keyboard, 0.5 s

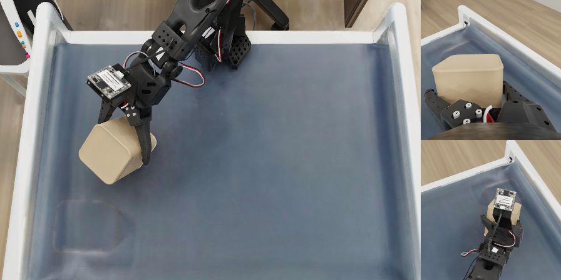R -169 628 179, -61 55 -58, -72 -7 69, 79. Camera 712, -1 96 26, 100 1 0

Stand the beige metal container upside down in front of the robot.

> d8 r1 s9 k17 q1 j13 x40
